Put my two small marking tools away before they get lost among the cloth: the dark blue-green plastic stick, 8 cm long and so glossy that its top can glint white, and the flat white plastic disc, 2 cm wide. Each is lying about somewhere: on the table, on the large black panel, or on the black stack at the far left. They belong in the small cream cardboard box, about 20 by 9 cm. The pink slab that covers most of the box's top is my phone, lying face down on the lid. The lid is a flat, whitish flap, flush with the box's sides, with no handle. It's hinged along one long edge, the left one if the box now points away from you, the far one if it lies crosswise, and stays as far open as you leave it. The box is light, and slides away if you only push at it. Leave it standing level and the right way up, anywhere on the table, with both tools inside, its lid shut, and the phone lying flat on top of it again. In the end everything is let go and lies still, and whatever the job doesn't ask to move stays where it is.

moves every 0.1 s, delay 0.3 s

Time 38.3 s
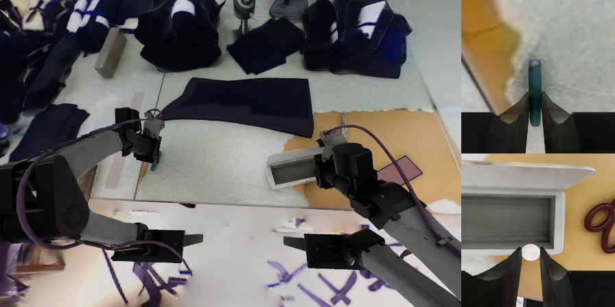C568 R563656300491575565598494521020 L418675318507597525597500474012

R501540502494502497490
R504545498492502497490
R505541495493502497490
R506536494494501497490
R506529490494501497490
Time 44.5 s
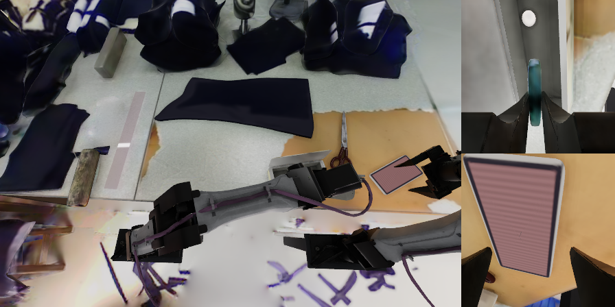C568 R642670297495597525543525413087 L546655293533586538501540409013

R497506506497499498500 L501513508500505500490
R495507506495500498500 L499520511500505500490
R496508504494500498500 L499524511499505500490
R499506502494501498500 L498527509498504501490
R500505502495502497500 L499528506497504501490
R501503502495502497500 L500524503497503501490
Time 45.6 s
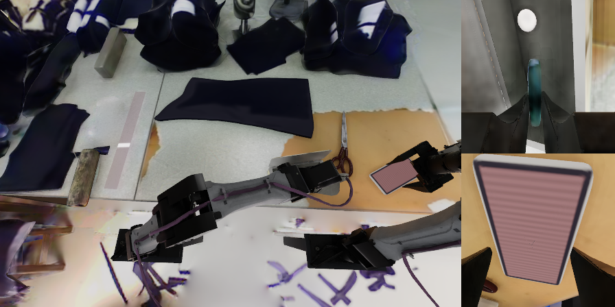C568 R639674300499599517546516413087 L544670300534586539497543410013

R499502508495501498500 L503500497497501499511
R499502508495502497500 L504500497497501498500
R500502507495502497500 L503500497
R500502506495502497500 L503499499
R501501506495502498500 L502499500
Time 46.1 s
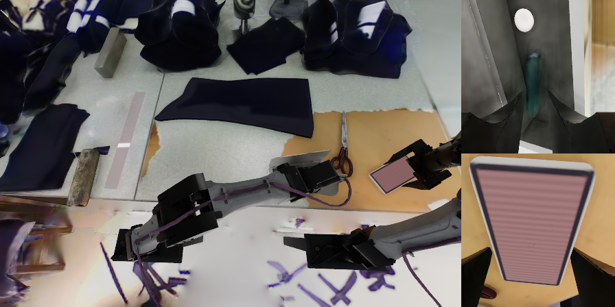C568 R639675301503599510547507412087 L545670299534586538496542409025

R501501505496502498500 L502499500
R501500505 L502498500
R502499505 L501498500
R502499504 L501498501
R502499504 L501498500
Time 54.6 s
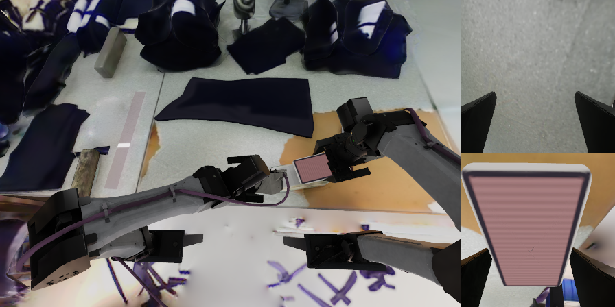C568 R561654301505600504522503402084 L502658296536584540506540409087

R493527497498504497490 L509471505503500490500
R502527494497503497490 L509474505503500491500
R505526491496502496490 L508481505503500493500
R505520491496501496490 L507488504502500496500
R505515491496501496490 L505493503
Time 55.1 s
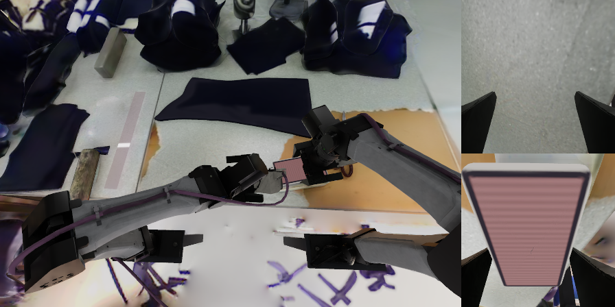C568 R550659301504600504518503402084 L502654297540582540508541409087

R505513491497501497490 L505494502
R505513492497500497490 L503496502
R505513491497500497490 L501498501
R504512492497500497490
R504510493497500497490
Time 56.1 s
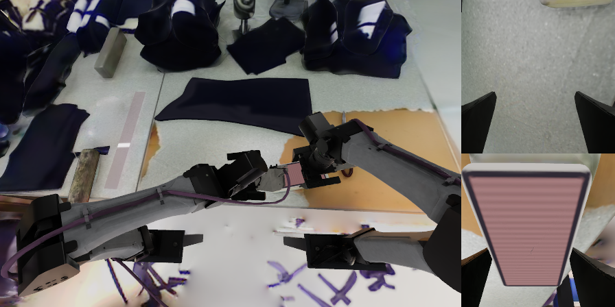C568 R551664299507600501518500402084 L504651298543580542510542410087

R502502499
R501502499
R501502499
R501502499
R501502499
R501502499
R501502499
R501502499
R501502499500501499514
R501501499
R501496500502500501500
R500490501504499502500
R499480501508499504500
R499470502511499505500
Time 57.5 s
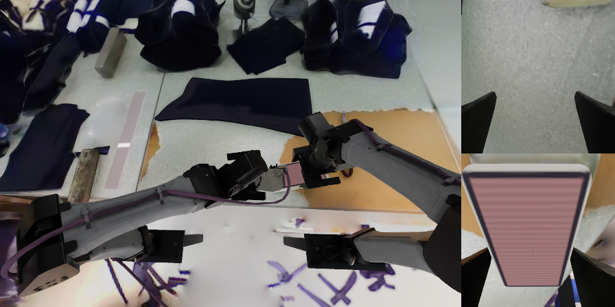C568 R551664299507600501516500401086 L504651298543580542510542410087

R503460494508499504500
R507456484503499502500
R509456481500499501500
R507454487502499501500
R504459495504499502500
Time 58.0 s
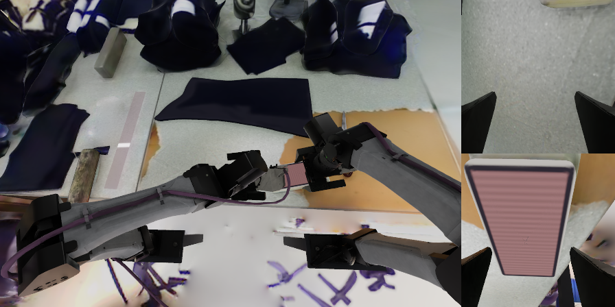C568 R554658293508600501516500401087 L504651298543580542510542410087

R502466499505499503500
R499474504506499504500
R498479507507499504500
R497481509508499504500
R497481509507499504500
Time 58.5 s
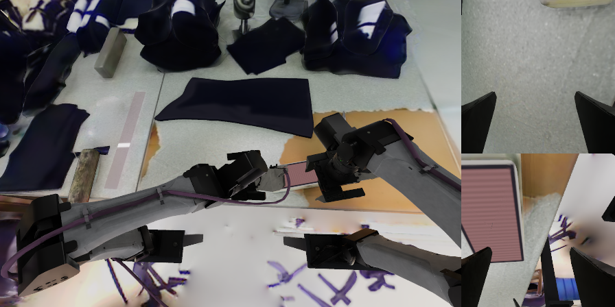C568 R557649285511599494516493402087 L504651298543580542510542410087

R497481509507499505500
R496481509507499505500
R497485506505499504500
R497492502502498503500
R498497500
R498499500
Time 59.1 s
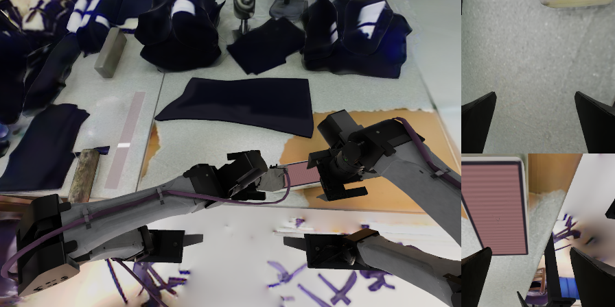C568 R557645288509600501516499401087 L504651298543580542510542410087

R498499500
R498499500
hold
hold
hold
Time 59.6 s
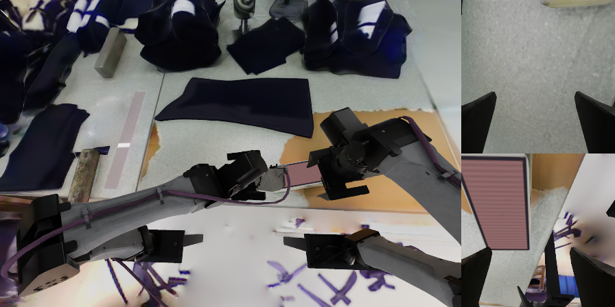C568 R557644288507600501518499402087 L504651298543580542510542410087

hold
hold
hold
hold
hold
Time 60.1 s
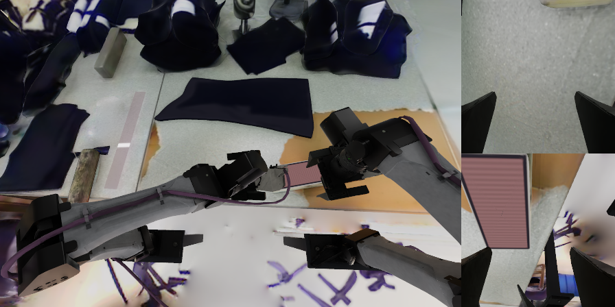C568 R556644288507600501518499402087 L504651298543580542510542410087

hold
hold
hold
hold
hold
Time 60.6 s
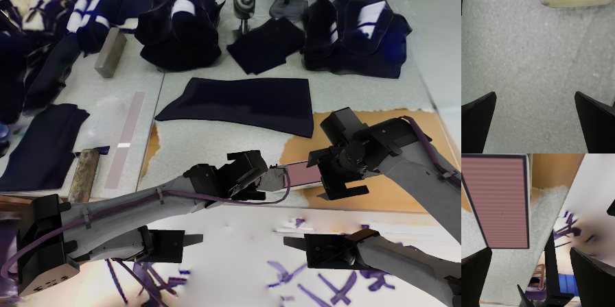C568 R556644288507600501518499402087 L504651298543580542510542410087

hold
hold
hold
hold
hold
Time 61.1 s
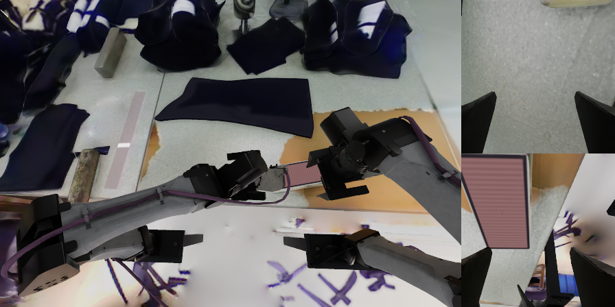C568 R556644288507600501518499402087 L504651298543580542510542410087

done
